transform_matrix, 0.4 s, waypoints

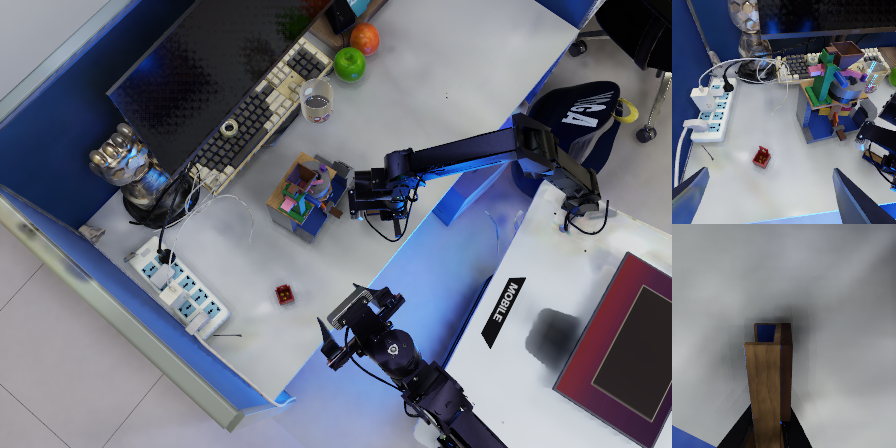R 362 -77 13, -1 0 -100, 58 -82 0, 13. L 336 210 293, 86 -25 -45, -28 -96 1, 84. Camera 269 337 1332, 14 -23 -96, -86 -50 0
right matrix: 0.816 0.578 -0.006 0.362 0.578 -0.816 -0.002 -0.077 -0.006 -0.002 -1.000 0.013; gripper: 0.013
left matrix: 0.432 -0.281 0.857 0.336 -0.120 -0.960 -0.254 0.210 0.894 0.007 -0.448 0.293; gripper: 0.084

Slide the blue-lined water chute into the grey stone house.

right matrix: 0.850 0.526 -0.004 0.353 0.526 -0.850 0.006 -0.090 -0.001 -0.007 -1.000 0.038; gripper: 0.000
left matrix: 0.431 -0.279 0.858 0.336 -0.119 -0.960 -0.253 0.210 0.894 0.007 -0.447 0.293; gripper: 0.085
